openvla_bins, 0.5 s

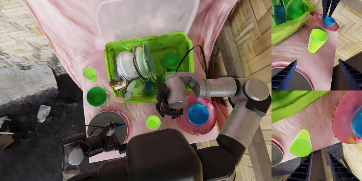R 162 133 898, 6 42 91, 98 15 -13, 41. L -35 216 909, 85 -22 47, 49 66 -57, 103. Camera 1076, 0 -25 -97

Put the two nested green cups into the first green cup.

180 122 144 143 133 101 99 159 118 143 166 108 153 255
